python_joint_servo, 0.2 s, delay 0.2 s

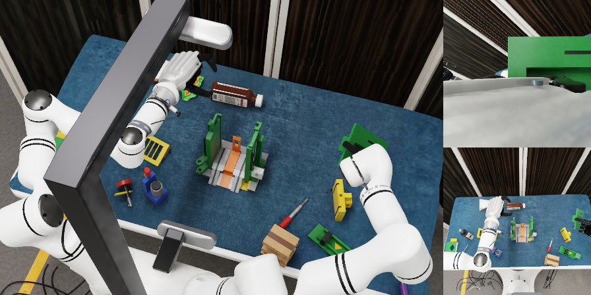R joints 39 -39 55 -100 88 55 -28, 463 -317 290, 74 63 -23, 29 -61 -74, 23, tips -14 79 139, -26 119 138, -27 81 80, -45 84 77, -63 89 72. L joints -66 -83 -53 -117 0 86 63, 504 48 349, 30 -70 -65, 95 15 28, 52, tips 12 69 143, 25 136 142, 30 85 81, 49 88 78, 67 93 74. Camera -295 -242 1502, 47 16 -87, 31 -95 0
right.servo_j([0.682, -0.678, 0.955, -1.751, 1.533, 0.964, -0.487])
right.gripper.move(0.023)
right.move_thumb(-0.014, 0.079, 0.139)
right.move_index(-0.026, 0.119, 0.138)
right.move_middle(-0.027, 0.081, 0.080)
right.move_ring(-0.045, 0.084, 0.077)
right.move_little(-0.063, 0.089, 0.072)
left.servo_j([-1.146, -1.444, -0.929, -2.038, -0.006, 1.503, 1.100])
left.gripper.move(0.052)
left.move_thumb(0.012, 0.069, 0.143)
left.move_index(0.025, 0.136, 0.142)
left.move_middle(0.030, 0.085, 0.081)
left.move_ring(0.049, 0.088, 0.078)
left.move_little(0.067, 0.093, 0.074)

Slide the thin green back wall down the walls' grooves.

right.servo_j([0.681, -0.649, 1.049, -1.754, 1.727, 0.995, -0.519])
right.gripper.move(0.003)
right.move_thumb(-0.014, 0.078, 0.139)
right.move_index(-0.026, 0.120, 0.138)
left.servo_j([-1.261, -1.456, -0.951, -2.011, -0.107, 1.496, 1.124])
left.gripper.move(0.059)
left.move_thumb(0.012, 0.069, 0.142)
left.move_index(0.025, 0.135, 0.142)
